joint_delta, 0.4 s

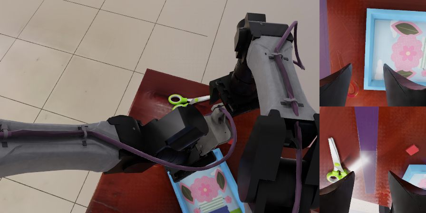R joints 12 139 122 -74 0 62, 435 -133 51, 0 0 -100, -76 -65 0, 53. L joints -50 110 68 -9 -1 -1, 292 -91 48, 41 -47 -78, -76 -65 0, 48. Camera 76 -96 698, 44 15 -89, 32 -95 0

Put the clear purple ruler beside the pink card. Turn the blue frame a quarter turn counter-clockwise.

R506506496506497511499 L497505501504507509499
